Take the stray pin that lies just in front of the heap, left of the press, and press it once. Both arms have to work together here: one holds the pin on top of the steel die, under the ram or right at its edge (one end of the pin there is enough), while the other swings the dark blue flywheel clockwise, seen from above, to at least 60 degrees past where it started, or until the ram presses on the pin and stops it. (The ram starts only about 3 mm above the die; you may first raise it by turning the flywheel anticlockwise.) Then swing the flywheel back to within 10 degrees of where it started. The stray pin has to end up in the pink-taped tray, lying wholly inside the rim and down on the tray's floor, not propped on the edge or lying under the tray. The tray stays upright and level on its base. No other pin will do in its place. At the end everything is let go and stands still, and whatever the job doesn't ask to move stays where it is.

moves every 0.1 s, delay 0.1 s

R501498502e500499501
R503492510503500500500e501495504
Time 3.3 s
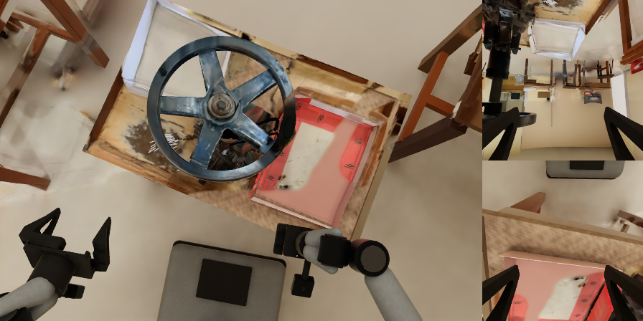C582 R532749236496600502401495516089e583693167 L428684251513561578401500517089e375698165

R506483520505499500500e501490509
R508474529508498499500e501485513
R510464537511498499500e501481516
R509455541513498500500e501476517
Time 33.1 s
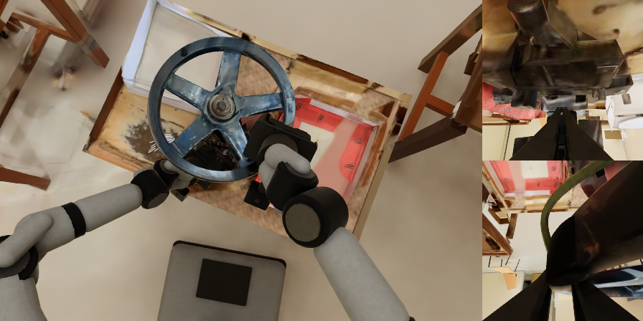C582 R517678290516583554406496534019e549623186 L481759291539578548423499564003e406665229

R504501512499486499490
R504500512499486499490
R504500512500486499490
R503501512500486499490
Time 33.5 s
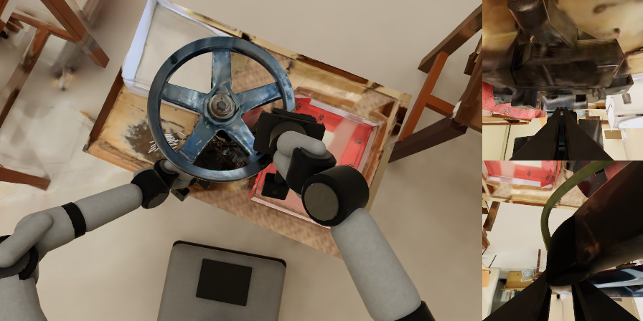C582 R517678295506583556401497515019e549626191 L481759291540578548423499564003e406665229

R503501512499486499490
R502500512499486498490
R501501511499486498490
R502501506499492499490
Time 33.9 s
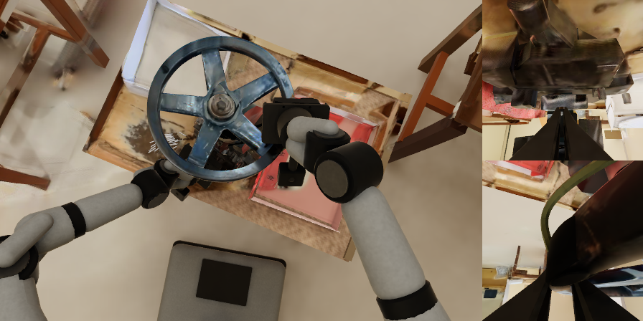C582 R517677301496582556400498496019e549629195 L481759291540578549423499564003e406665229

R503502501
R503501499499499499526
R502502498499499499526
R502501499500500500523
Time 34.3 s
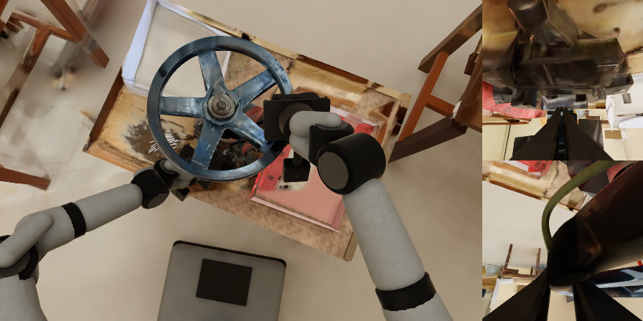C582 R517677300495583555400499493039e549630197 L481759291540578549423499564003e406665229

R502500501501501500505
R502499501
hold
hold
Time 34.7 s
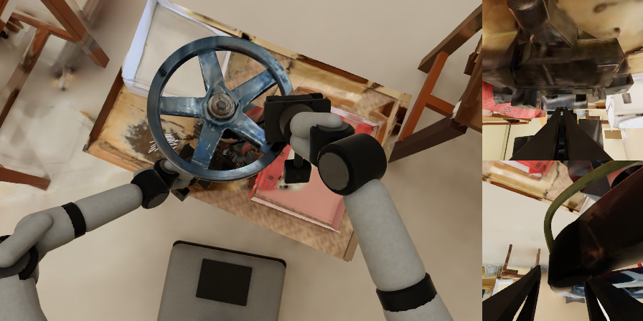C582 R517677300495583556400499493044e549630197 L481759291540578549423499564003e406665229

R502494499500500500506
R502489497500500500506
R502486495500500500509
R502483495501501501506
R503483495501501500509
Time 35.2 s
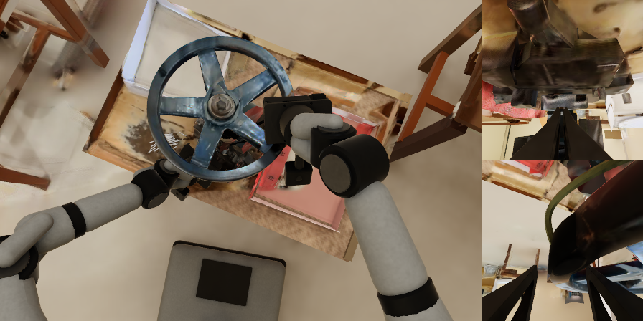C582 R517673299495583556400499492053e548628196 L481759291540578549423499564003e406665229

R503484495500501500506
R502484495500500500509e502498497
R502484495500500500506e502498496
R502486494500501501509
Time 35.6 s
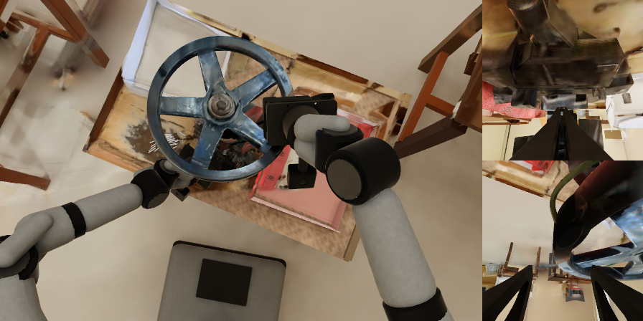C582 R517666297495582557400499492063e548626194 L481759291540578549423499564003e406665229

R502489494499501500506
R504486494500501500509
R503484495501501500506
R502491496
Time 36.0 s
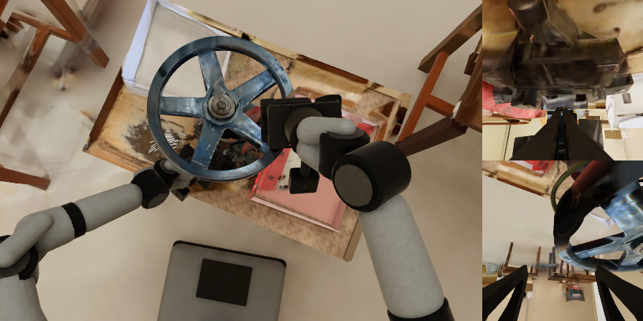C582 R518662295495583556400499493073e548625192 L481759291540578549423499564003e406665229

R502495499
R502499500
hold
hold
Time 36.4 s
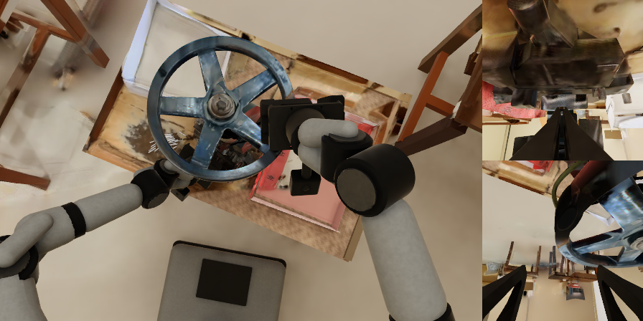C582 R518661294495582556400499493073e548624192 L481759291540578549423499564003e405665228

hold
L492495490
L483491480
L489490470498498502500
L498494469497495504500
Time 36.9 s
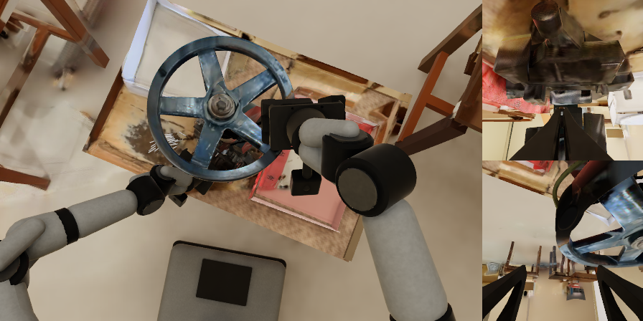C582 R518661294495582556400499493073e548624192 L478756285539578549423499564003e403662226

L508495474497497502500
L514498474496497503500e498501499
L515500475495495505500e502504503
L525497470494496503500
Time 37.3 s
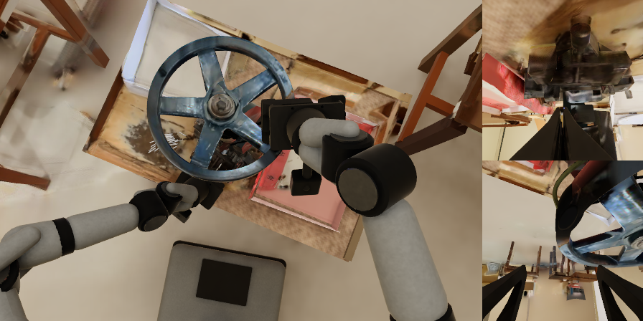C582 R518661294495582556400499493074e548624192 L484753276534581548419499559003e403661226

L530501477494497503500
L535502487495497503500
L537501492496498503500
L533505495495498504500
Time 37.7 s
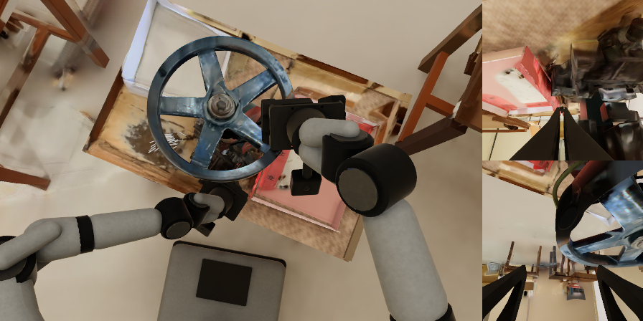C582 R518661294495582556400499493074e548624192 L498752271530584545417500556003e409664230

L533506499495497504500e524523515
L536505502496497503500e526526514
L524507497496499502500
L522509495495499503500
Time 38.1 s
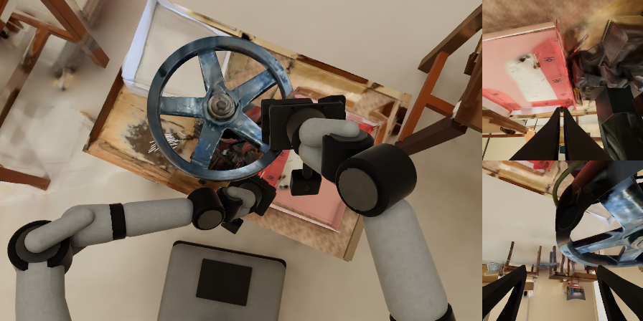C582 R518661294495582556400499493074e548624192 L511752272526587542415500553003e420670236

L526506501495497503500
L537503503496497502500
L527504496496500502500
L525507496496500503500e525517503
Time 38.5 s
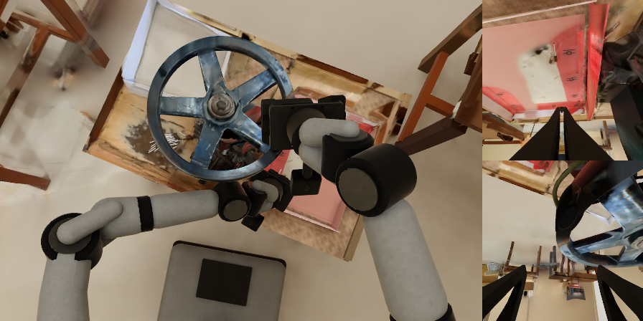C582 R518661294495582556400499493074e548624192 L523753274523589539414500550003e431675238

L527509501496498504500e530520502
L533509501496497503500
L530518495496499502500
L525525497496499502500
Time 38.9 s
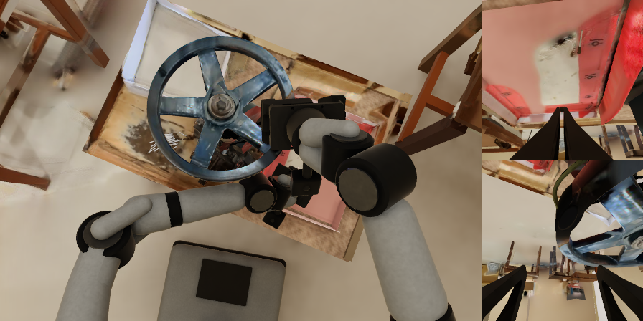C582 R518661294495582556400499493074e548624192 L534755277519591536412499547003e442681239

L513533496497500502500
L507533494
L502528494
L498527495e503518496
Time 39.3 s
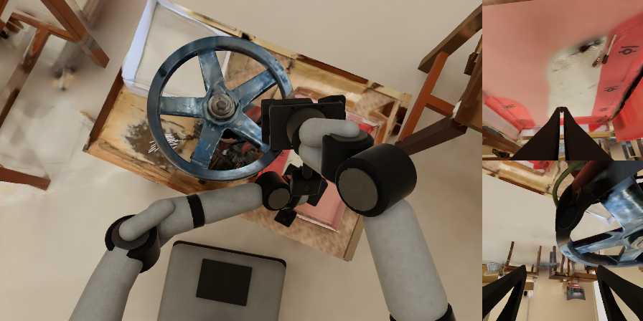C582 R518661294495582556400499493074e548624192 L538766277517592535411499546003e450686237

L498519496e501514497
L500513495
L500506496499501500517
L500503496499501500517
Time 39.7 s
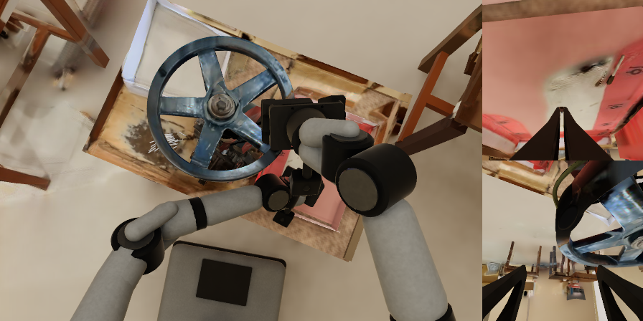C582 R518661294495582556400499493074e548624192 L537771277517592535411499546010e451690236

L499503496499501500510
L499504496
L499504496
L498504497
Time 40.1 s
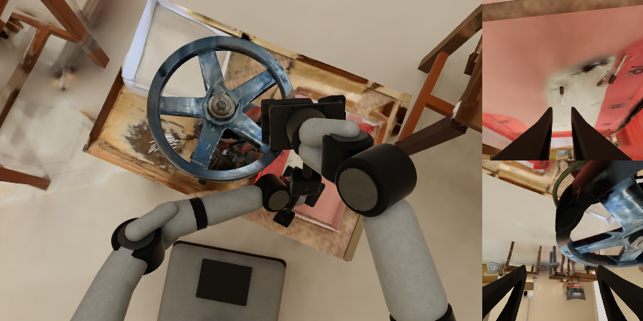C582 R518661294495582556400499493074e548624192 L537771277517592535411499546019e451690236

L498491495499501501514
L497478494499501501514
L494468490500501501524
L490466491501500501517
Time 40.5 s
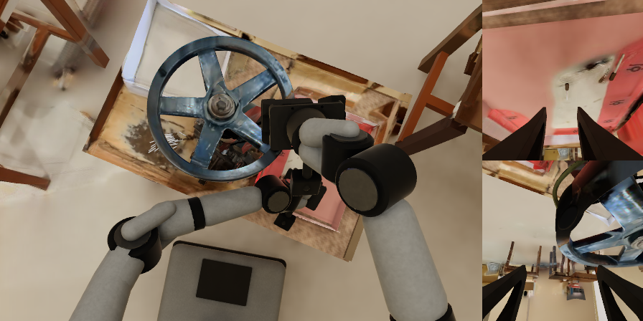C582 R518661294495582556400499493074e548624192 L538764274518592533412500548040e448688237

L488478492500499501515
L489488497501499502507e487499502
L492496499e492503500
L496499498
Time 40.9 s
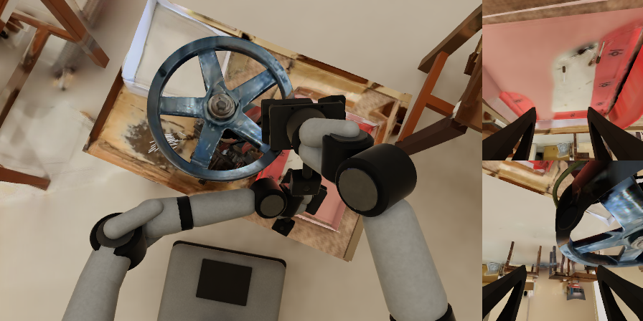C582 R518661294495582556400499493074e548624192 L536756272518592535411500546054e443685238

L495505497
L495504498
L496504498
L496504498
L496504498
L496504498
L496504498
L496503498
L497502499
